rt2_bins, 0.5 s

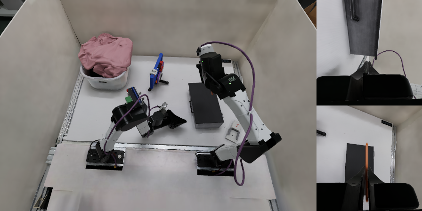R 336 -201 367, 87 -9 -48, 11 -92 37, 4. L 215 -130 70, 44 -88 -16, 7 -14 99, 0. Camera -200 26 988, 49 0 -87, 4 -100 2

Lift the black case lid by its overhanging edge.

0 128 128 128 128 128 128 255 129 123 125 128 128 128 255
